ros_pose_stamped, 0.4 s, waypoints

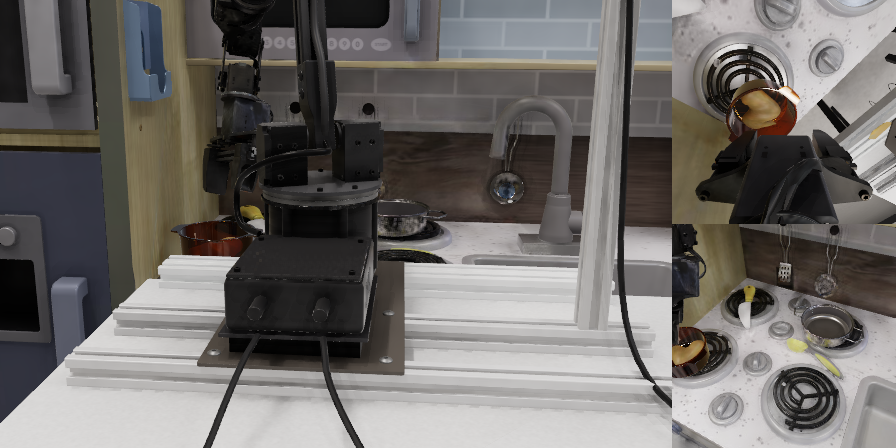R 211 126 112, -32 4 -95, -71 -68 21, 55. Camera -599 -72 280, 96 10 -25, 10 -99 1
pose: {position: {x: 0.2110, y: 0.1264, z: 0.1124}, orientation: {x: 0.902, y: -0.400, z: -0.155, w: 0.047}}
gripper: {position: 0.0546}

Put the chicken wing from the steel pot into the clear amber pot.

pose: {position: {x: 0.2094, y: 0.1234, z: 0.1222}, orientation: {x: 0.900, y: -0.404, z: -0.156, w: 0.050}}
gripper: {position: 0.0560}
